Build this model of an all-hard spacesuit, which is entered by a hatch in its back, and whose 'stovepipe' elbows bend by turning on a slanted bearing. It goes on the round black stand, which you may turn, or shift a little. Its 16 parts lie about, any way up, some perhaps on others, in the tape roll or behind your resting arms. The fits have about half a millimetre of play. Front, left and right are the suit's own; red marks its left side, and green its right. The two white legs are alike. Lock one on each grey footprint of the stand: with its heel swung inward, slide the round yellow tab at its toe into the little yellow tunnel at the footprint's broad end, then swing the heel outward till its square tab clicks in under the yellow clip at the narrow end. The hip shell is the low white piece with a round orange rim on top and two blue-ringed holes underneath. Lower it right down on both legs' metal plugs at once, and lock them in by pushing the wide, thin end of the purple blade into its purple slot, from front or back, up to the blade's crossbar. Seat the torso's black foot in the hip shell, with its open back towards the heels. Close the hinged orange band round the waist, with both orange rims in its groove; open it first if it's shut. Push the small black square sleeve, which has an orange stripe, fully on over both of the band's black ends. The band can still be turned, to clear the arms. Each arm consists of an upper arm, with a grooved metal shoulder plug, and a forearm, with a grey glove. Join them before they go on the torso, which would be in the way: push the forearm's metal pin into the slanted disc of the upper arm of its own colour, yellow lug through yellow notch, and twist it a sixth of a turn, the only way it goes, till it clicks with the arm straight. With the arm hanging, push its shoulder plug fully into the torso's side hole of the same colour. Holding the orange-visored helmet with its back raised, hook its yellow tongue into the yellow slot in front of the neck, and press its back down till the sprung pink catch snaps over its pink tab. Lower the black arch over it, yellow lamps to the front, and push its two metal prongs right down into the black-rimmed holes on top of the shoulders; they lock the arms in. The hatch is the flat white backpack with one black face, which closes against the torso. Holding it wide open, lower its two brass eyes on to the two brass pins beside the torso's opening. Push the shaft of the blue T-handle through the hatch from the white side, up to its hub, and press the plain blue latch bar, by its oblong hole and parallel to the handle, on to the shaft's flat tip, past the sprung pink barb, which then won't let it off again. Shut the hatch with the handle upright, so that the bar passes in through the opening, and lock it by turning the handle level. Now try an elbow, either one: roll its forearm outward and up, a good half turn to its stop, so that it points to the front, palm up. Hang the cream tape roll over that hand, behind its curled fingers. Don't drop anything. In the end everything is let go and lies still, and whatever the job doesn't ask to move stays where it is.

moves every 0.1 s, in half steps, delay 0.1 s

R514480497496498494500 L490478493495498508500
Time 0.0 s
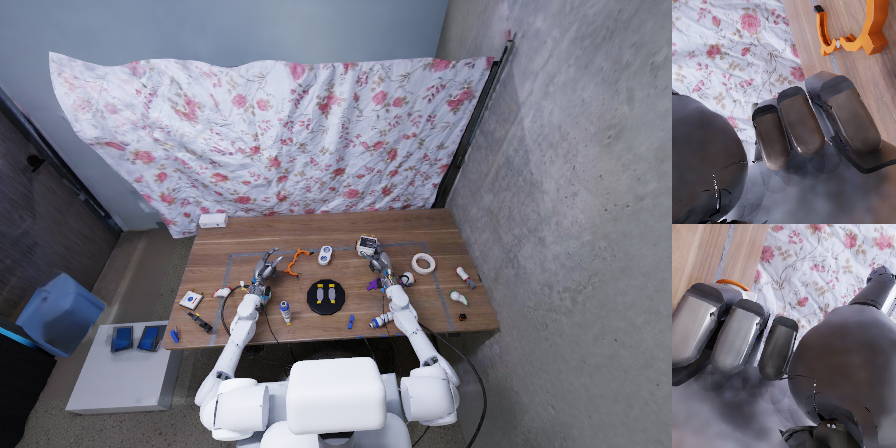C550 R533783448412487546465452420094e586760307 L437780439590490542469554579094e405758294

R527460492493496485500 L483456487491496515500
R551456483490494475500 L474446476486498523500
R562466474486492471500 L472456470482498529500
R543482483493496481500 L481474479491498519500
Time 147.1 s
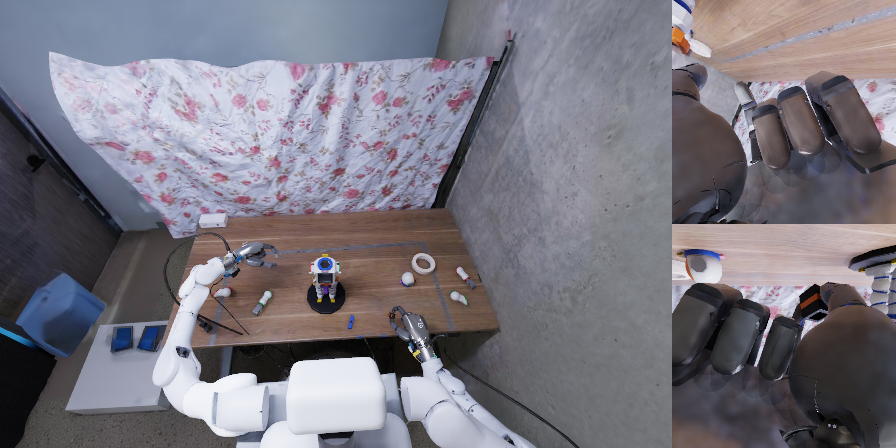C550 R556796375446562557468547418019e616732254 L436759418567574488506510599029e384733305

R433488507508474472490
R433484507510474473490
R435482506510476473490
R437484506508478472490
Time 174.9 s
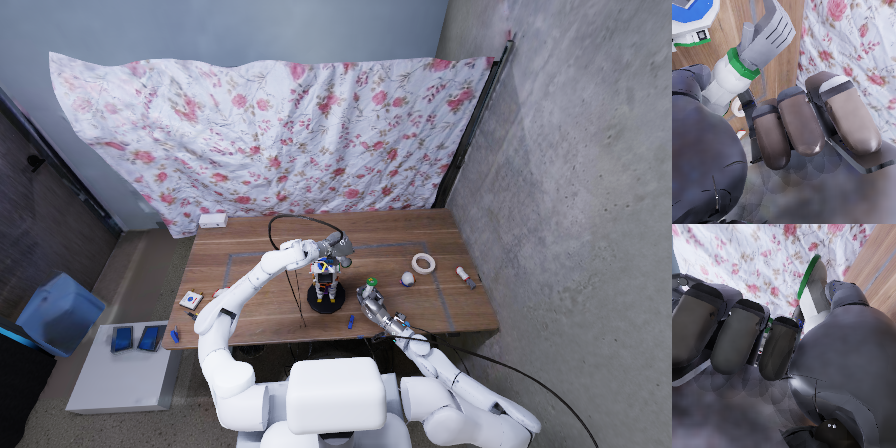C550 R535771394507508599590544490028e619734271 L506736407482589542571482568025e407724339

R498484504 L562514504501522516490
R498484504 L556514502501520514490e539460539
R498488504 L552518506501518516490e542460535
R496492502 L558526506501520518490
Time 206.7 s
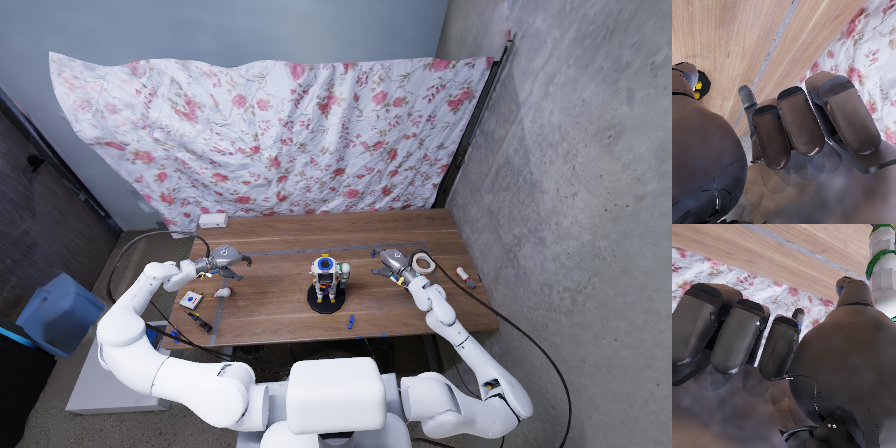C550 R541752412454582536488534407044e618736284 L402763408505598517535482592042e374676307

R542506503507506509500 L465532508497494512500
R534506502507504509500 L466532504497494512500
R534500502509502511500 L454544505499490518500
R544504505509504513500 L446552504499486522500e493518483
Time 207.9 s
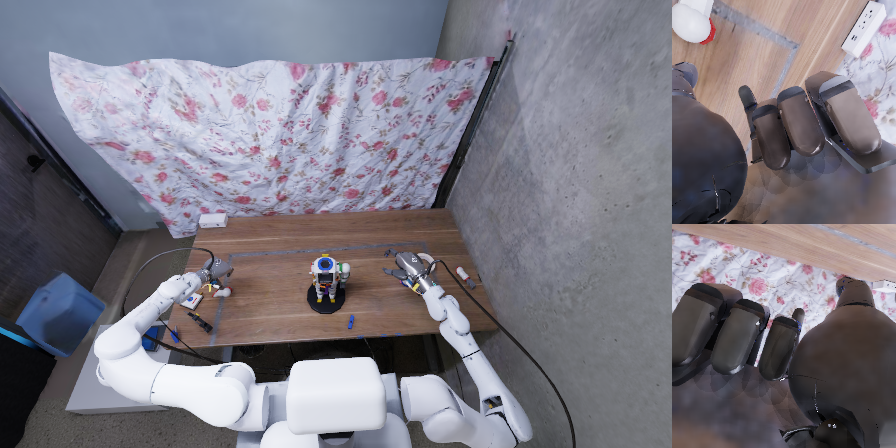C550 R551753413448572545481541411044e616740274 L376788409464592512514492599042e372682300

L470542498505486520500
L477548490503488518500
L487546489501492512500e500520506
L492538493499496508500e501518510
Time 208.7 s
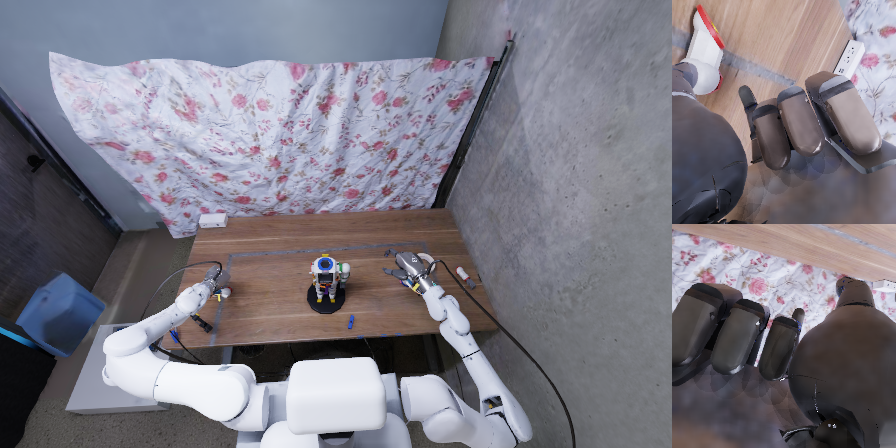C550 R551753413447572545481541411044e616740274 L369801409449585511505490599042e372687302

L494512502
L496512504502500502500
L496512504502500502500
L496510502
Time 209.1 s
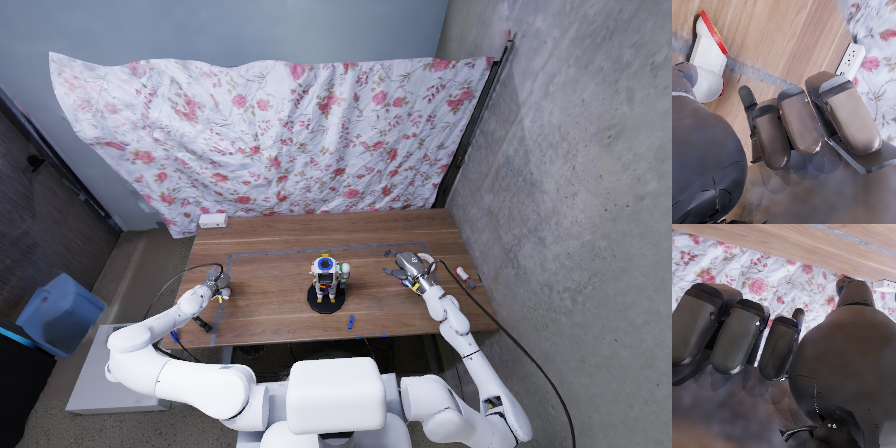C550 R551753413447572545481541411044e616740274 L367804408447584511504490599042e373688304

L498502504
L498498504
L500496504
L502496504
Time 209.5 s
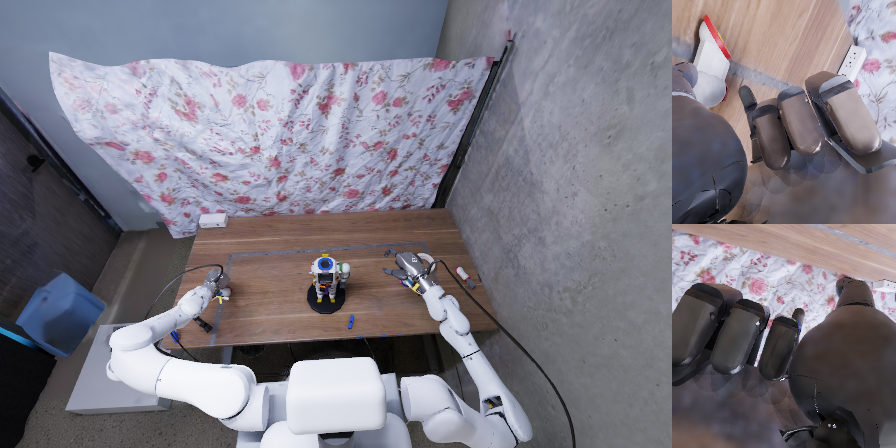C550 R551753413447572545481541411044e616740274 L367804409447584511504490599042e373688305

L502498504
L502498504
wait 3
L492514501
L488526503
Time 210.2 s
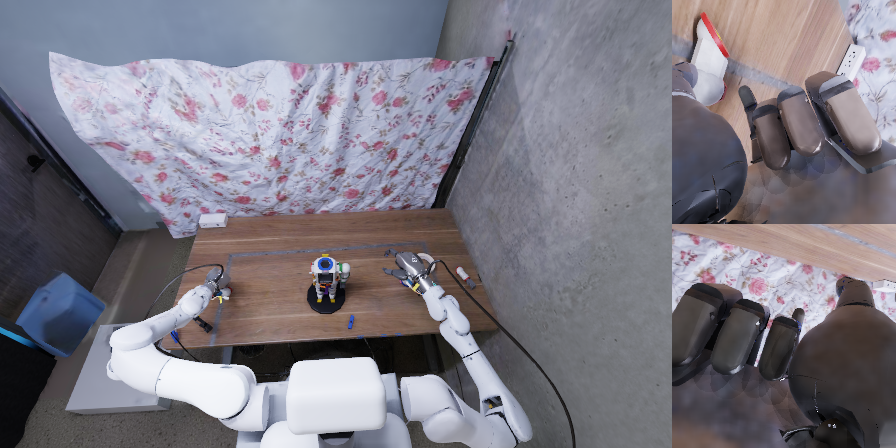C550 R551753413447572545481541411044e616740274 L367805409447584511504489599042e373689306

L486530499496500500500
L490526497
L492520499
L492518497
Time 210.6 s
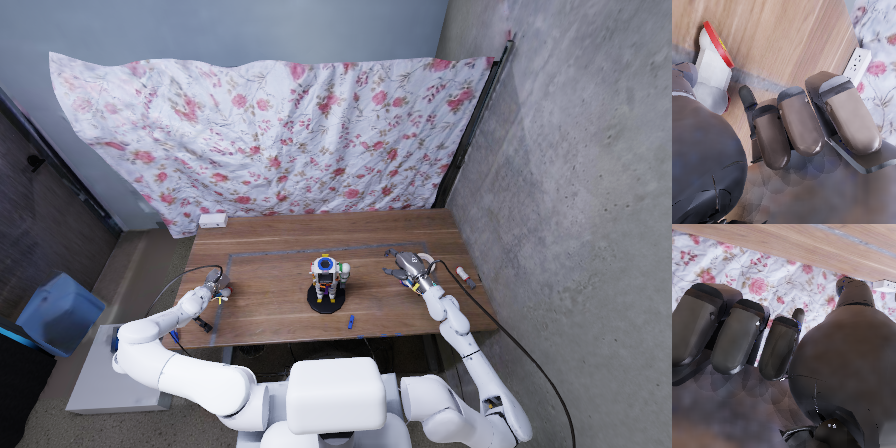C550 R551753413447572545481541411044e616740274 L365809410447584510504490599042e374690309

L492516497
L494514500
L496512500
L500510500500500502488
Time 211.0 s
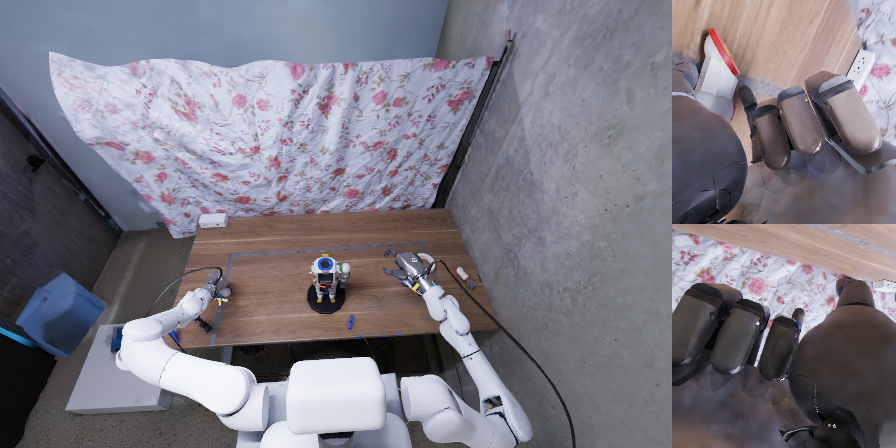C550 R551753413447572545481541411044e616740274 L364812410447584510504491599042e375692311

L502510500500500502488
L504508500500500500486
L504504498500500500491
L500502500500500500475
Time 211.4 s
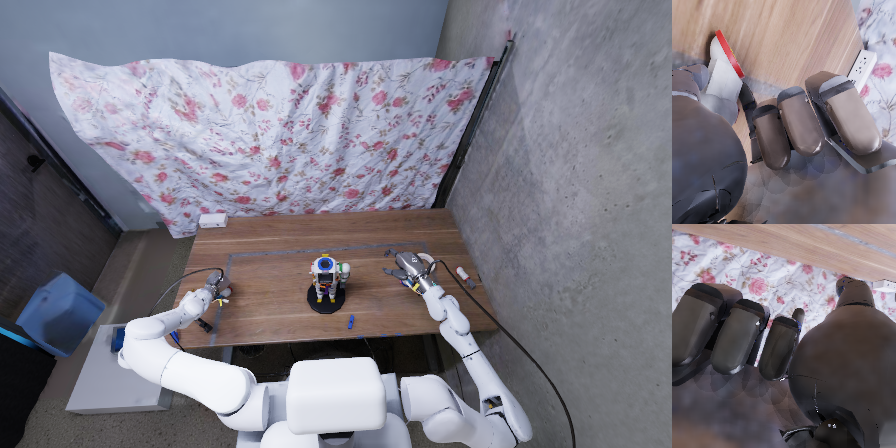C550 R551753413447572545481541411044e616740274 L364813410447584510504490599028e375692312

L502502498500500500475
L500502498500500500475
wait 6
R528512506496508500500
R553524510492514499500
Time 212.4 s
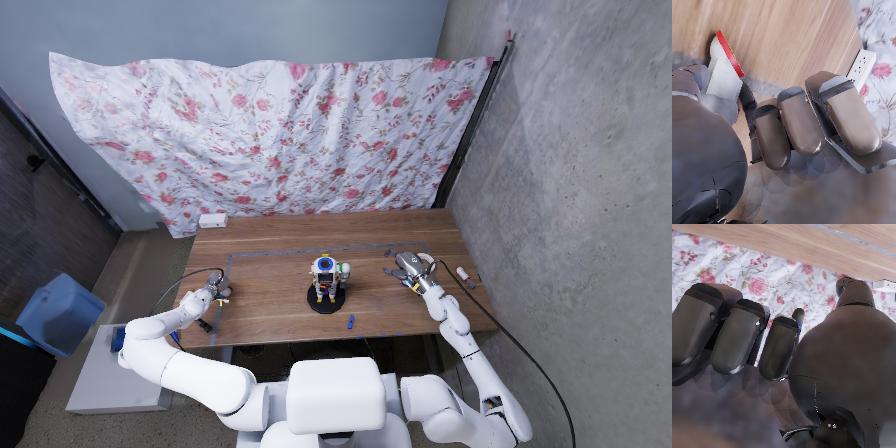C550 R554754413449573545478540411044e616740273 L364813410447584511504490599027e375692312

R569530513488518497500
R573532515488520497500
R565526512490518499500
R565528512488516499500
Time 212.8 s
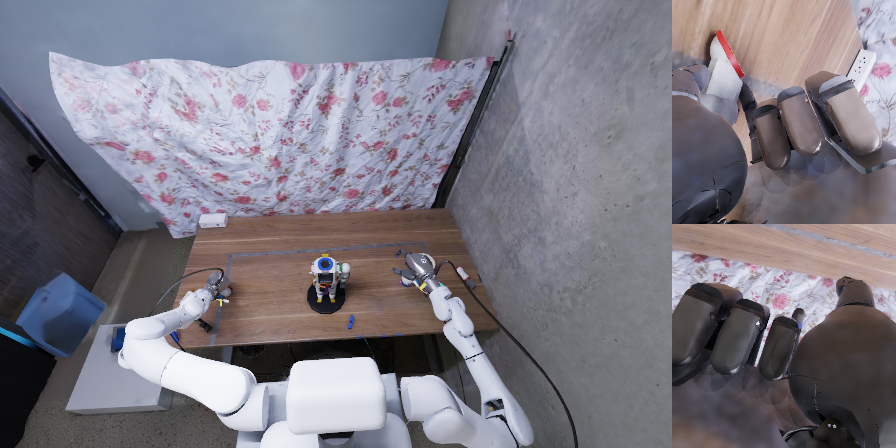C550 R566759415454576546469534411044e616739272 L364813410447584511504490599027e375692312

R569528513488518497500
R569528515488518497500
R567528513488516497500
R569528515490518497500
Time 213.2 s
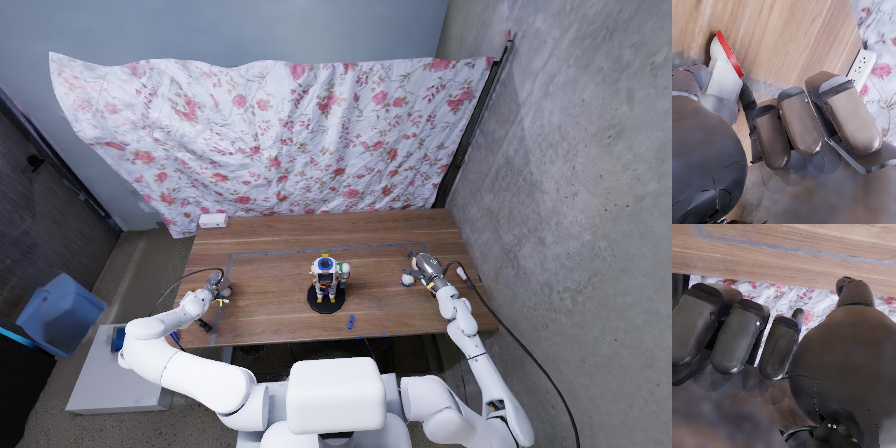C550 R579765417461581543459527413044e616739272 L364813410447584511504490599027e375692312

R569524517490518499500
R569526515490516499500
R571524517490516497500
R569524517490516497500
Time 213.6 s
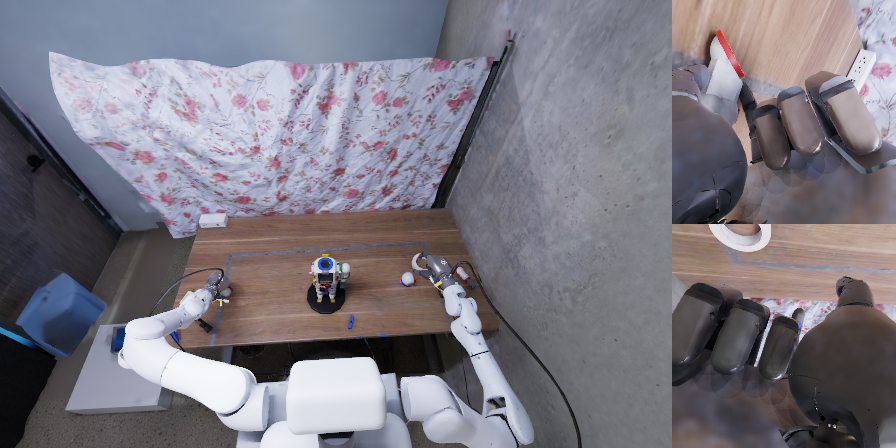C550 R592770420466584542449521417044e616739274 L364813410447584511504490599027e375692312

R567524517492516497500
R569526515490516499500
R567528515490514499500
R569524517490514497500
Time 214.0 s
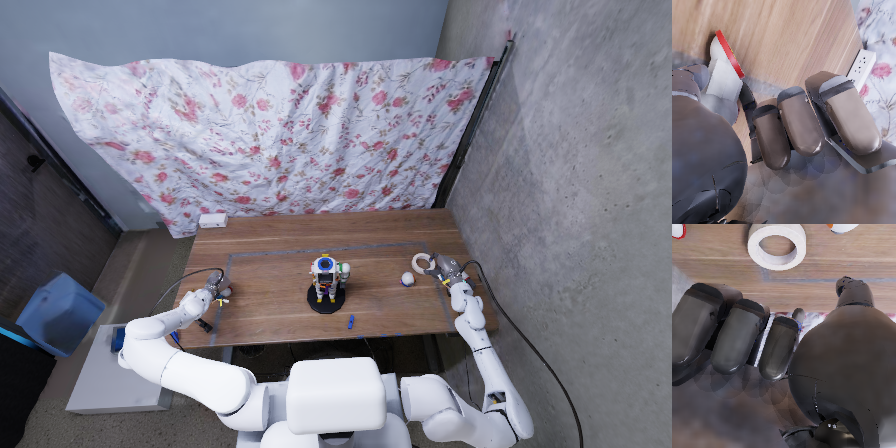C550 R605776423471587540441516421044e617738277 L364813410447584511504490599027e375692312

R569526515490516497500
R567524515490516497500
R567526515490516499500
R569526517490516499500
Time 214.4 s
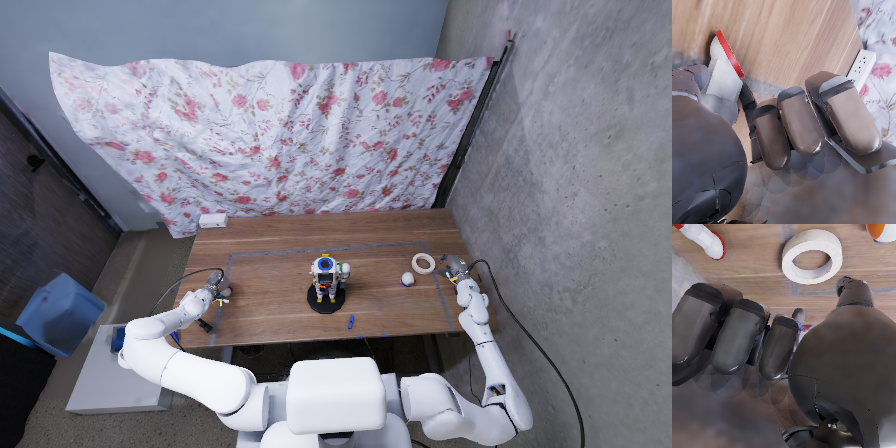C550 R619781425476590536432511427044e618737282 L364813410447584511504490599027e375692312

R569526517490516497500
R567524517490516497500
R569524517490516497500
R567522517490516497500
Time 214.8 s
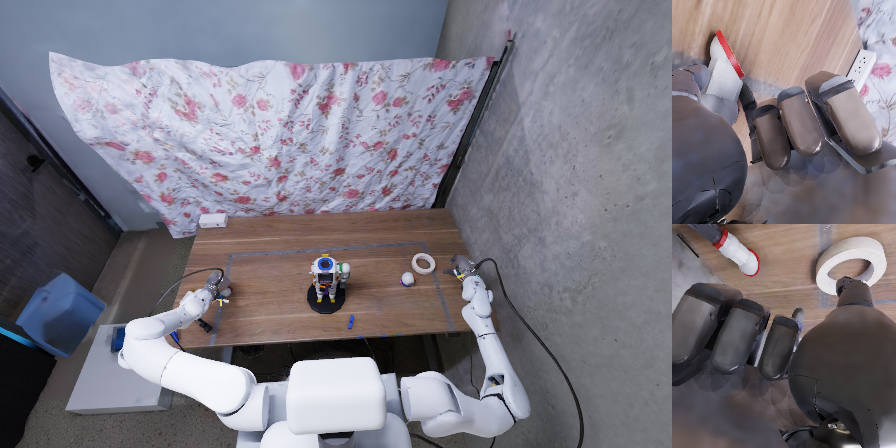C550 R632787428481593532425507434044e618736289 L364813410447584511504490599027e375692312

R569524515490518497500
R569524517488518497500
R567524517488518499500
R565524518490516499500
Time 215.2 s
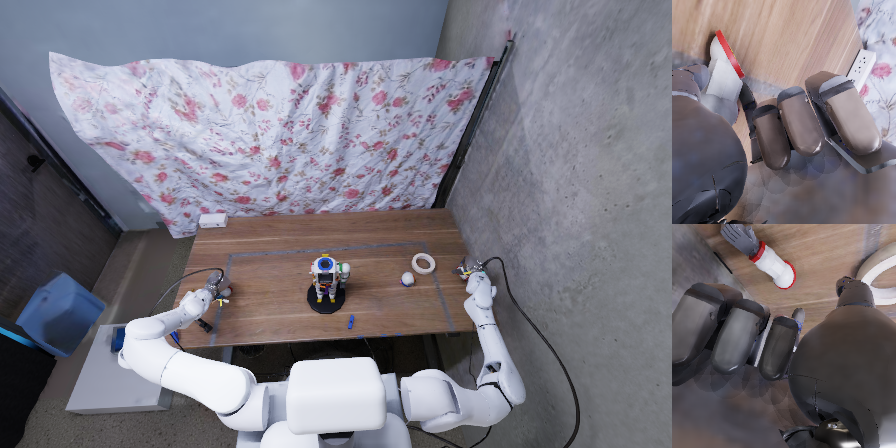C550 R645793430485595526417502444044e617735298 L364813410447584511504490599027e375692312

R561528516490516497500
R553528516492514497500
R535520512494510500500
R523522510496508500500
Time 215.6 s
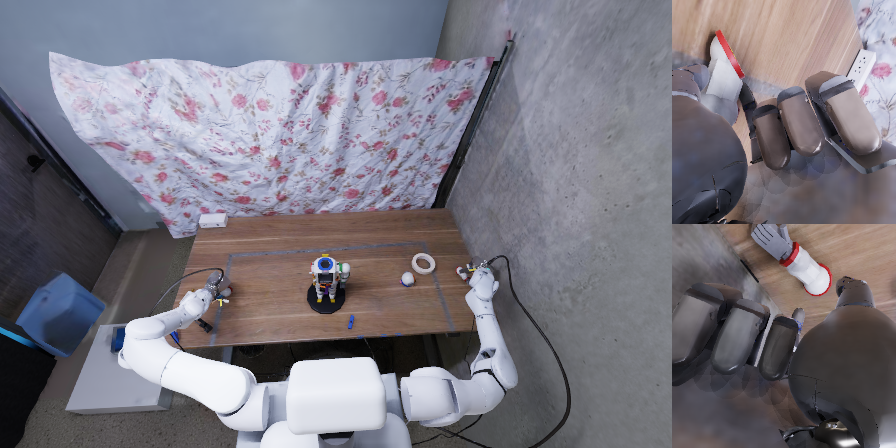C550 R655799432489597521413500451044e615735306 L364813410447584511504490599027e375692312

R515522509
R510524507498504500500
R510520505
R510514507
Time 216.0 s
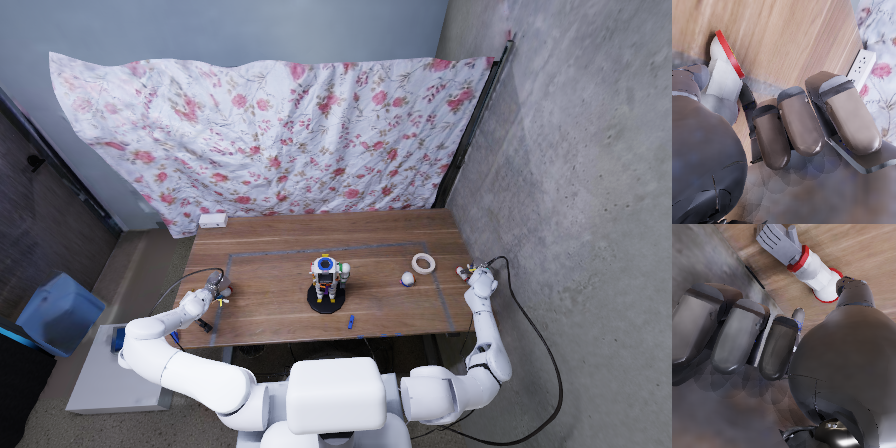C550 R657803433489597520411500454044e613735310 L364813410447584511504490599027e375692312

R510512505498502500500
R508512503
R506512504498502500500
R508514503
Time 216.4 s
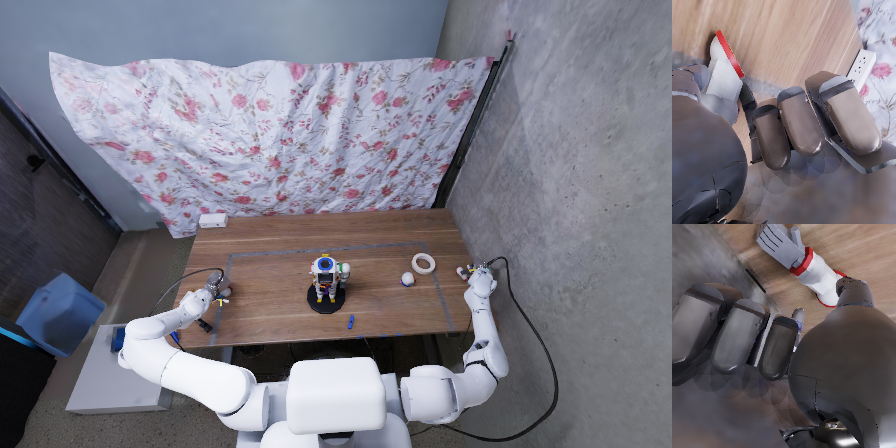C550 R659806434490598519411500455044e612736312 L364813410447584511504490599027e375692312

R506506502
hold
hold
hold
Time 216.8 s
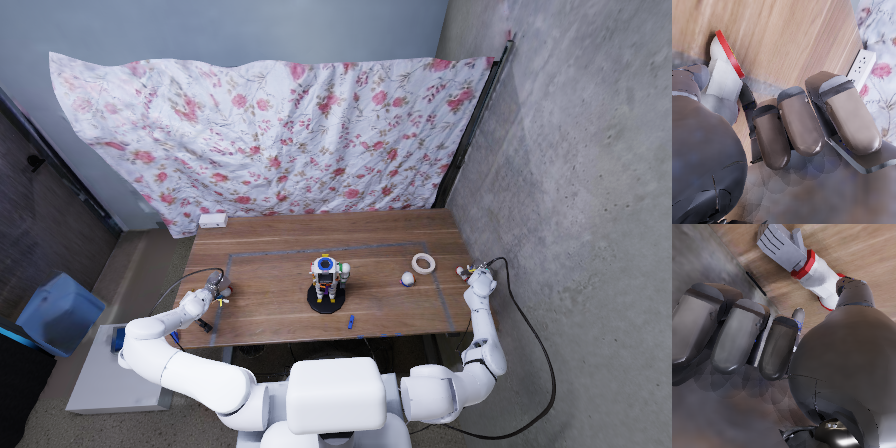C550 R659807434490598519411500455044e611736314 L364813410447584511504490599027e375692312

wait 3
R498516502500502500500
R498530504
R494534504500504500500
R496526504
R496522504
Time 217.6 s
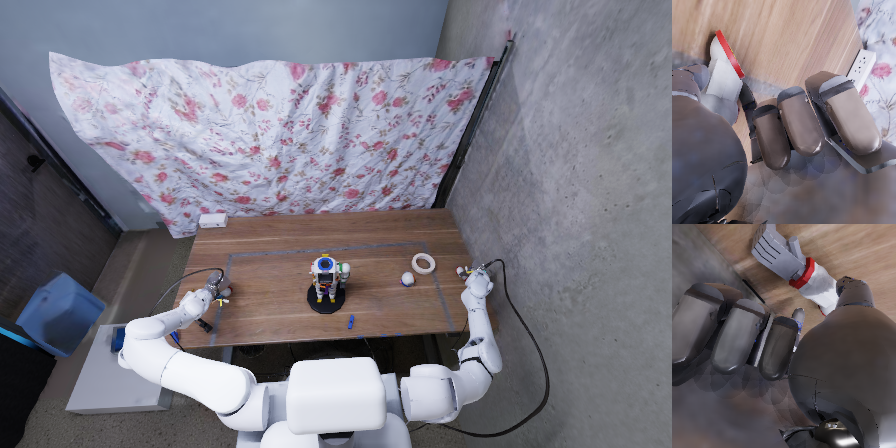C550 R659812435491598520410500457044e609738316 L364813410447584511504490599027e375692312

R498518502
R498514502
R500512502
R500512502
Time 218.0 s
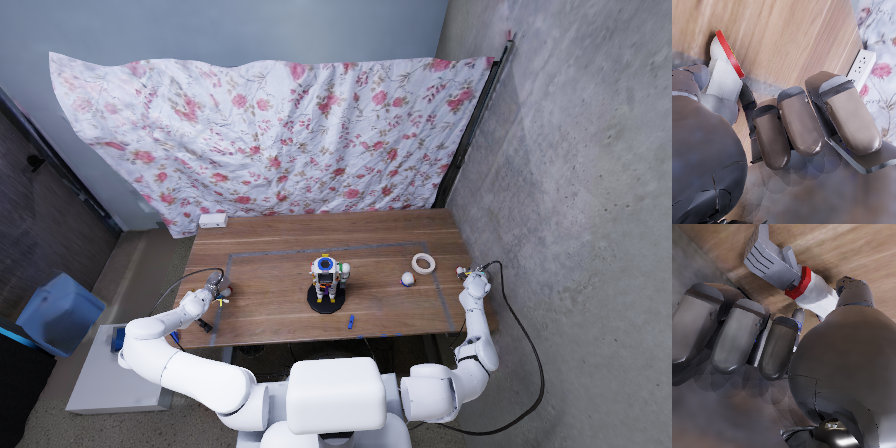C550 R659815435491598520410500457044e608738317 L364813410447584511504490599027e375692312

R498510506500500502484
R495506508500500502484
R498500506500500500485
R498500504500500500491
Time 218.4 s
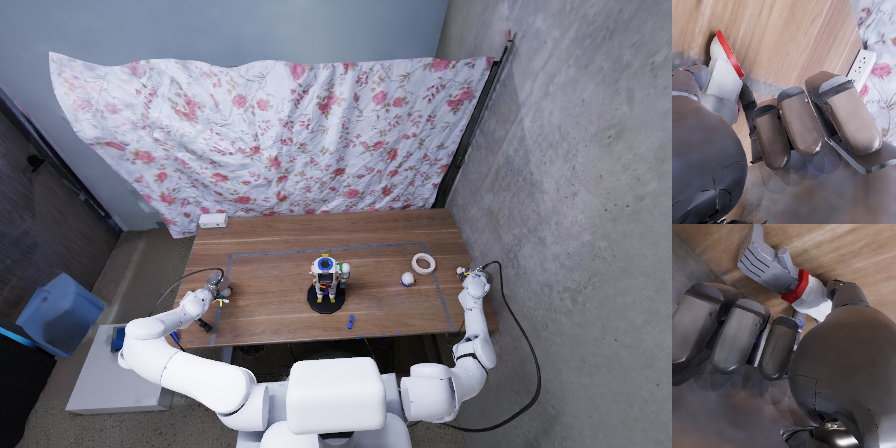C550 R659817436490598520410500457026e607738319 L364813410447584511504490599027e375692312

R500500502500500500476
R500500502500500500477
R500500500500500500477
hold
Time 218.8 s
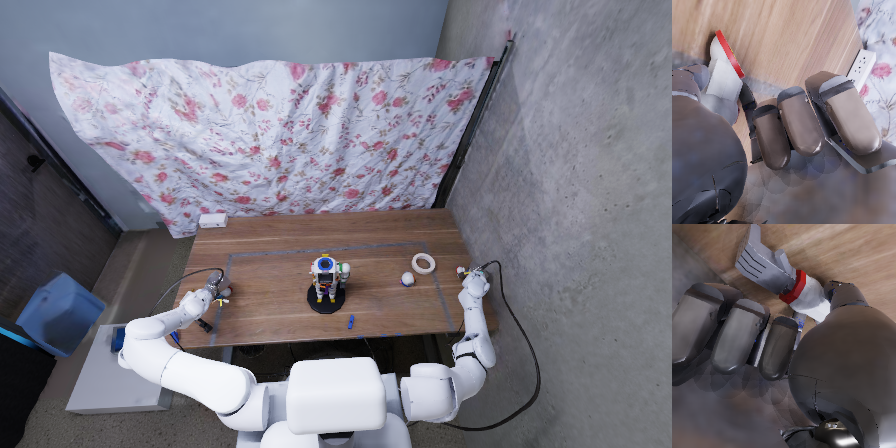C550 R659817436490598519410500457026e607738318 L364813410447584511504490599027e375692310

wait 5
R488472499502496498490 L518478495504504496490
R478444497502492496490 L537456490511506493490
R464436494502486494490 L538446503519508489490
R455444491503482492490 L533446516525510488490
R447454488501480492490 L525454516525510488490
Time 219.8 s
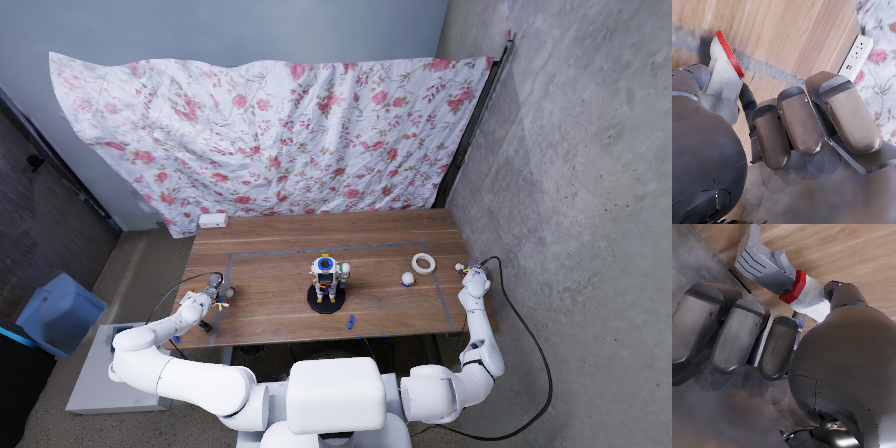C550 R651805436492597521414503449026e612737311 L371807407453586522509481598027e372692303

R443460486501480492490 L521460513523508490490
R441462488503480492490 L519464515523508492490
R437466488503478492490 L521466515523510492490
R461480489500486494490 L513478511514508495490
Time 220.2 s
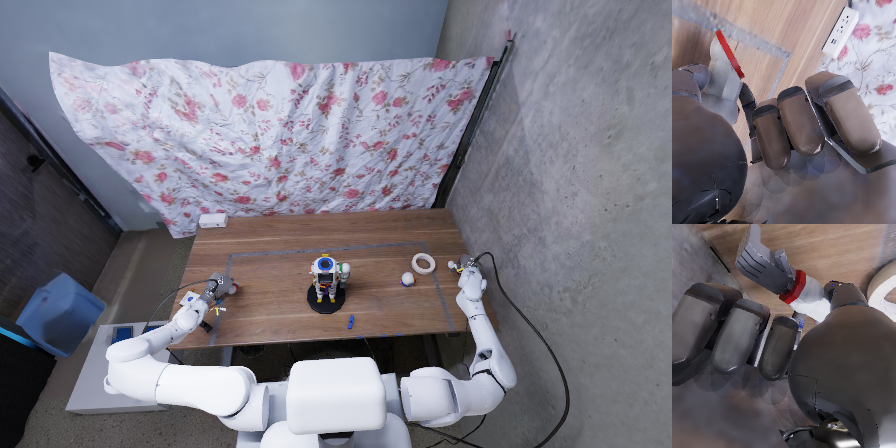C550 R639797434494598521422508438026e616735303 L376801408462585537514466593027e372693298

R461480489500486494490 L507476513514506497490
R449474488503482492490 L513470517520508493490
R437466490503478490490 L515468515525510492490
R459480491500486494490 L507480511514506497490
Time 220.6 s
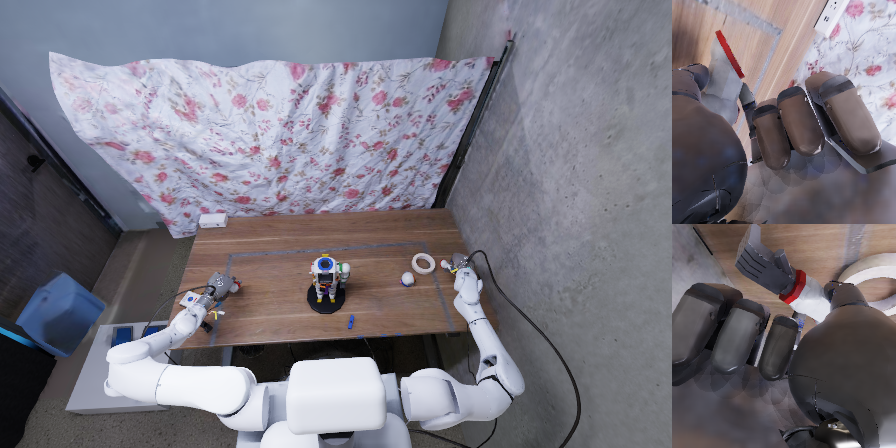C550 R629792432496598522431513429026e618733298 L379798409468581549517454587027e371695298

R457480491502486494490 L509482511514506499490
R445476490503482492490 L517472515522508496490
R433470489503478490490 L521474513522510494490
R458480493500486494490 L513484509514508497490
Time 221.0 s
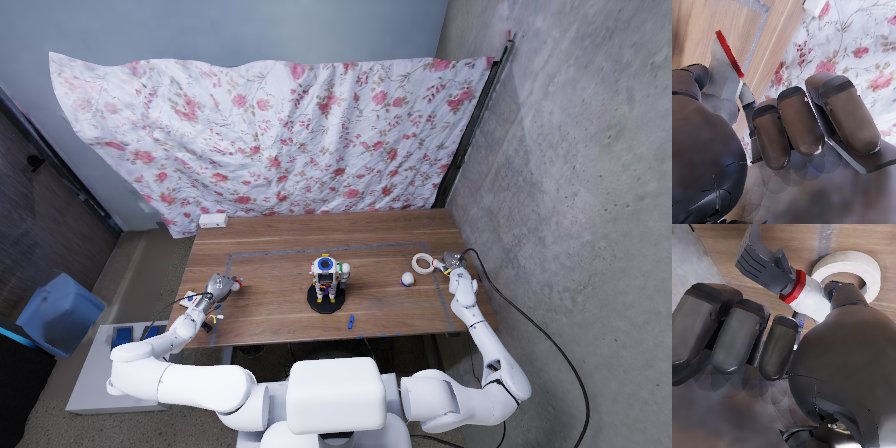C550 R619787431498597523440517422026e620730295 L382795410474576559519444581027e372697299

R459480491500486494490 L513482509516506499490
R447474490503482492490 L519474509522508498490
R431470489503478492490 L526476508524510496490
R456482493502486496490 L516486507514506497490
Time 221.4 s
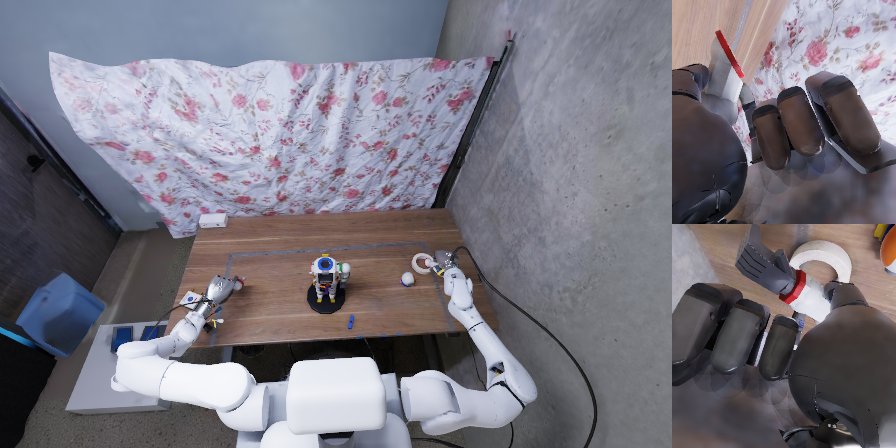C550 R608783429499597524450520416026e622728293 L386792410479569570523434572027e372701299

R458480493502488494490 L512484503516502497490
R447474490503484492490 L524474504522506498490
R431468489503480492490 L530474500526506494490
R456480493500486494490e498506498 L522476498522506496490e504570442
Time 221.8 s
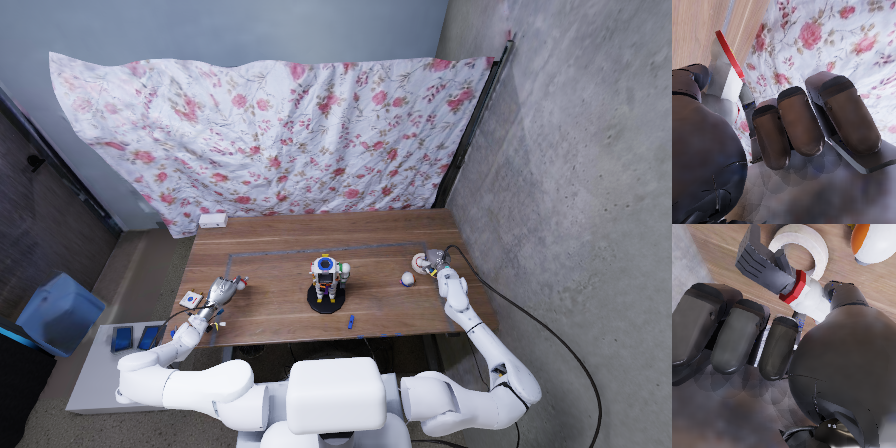C550 R598778427501597526460524411026e623726292 L389791410482563576523428566027e372709294

R456480493500486494490e496510498 L531472490526506498490e511586427
R444474494502484496490 L537468480532506498490e522606407
R430464495504480494490 L544466475536506496490e537630392
R456474497502488494490 L522468471532500498490e537614398
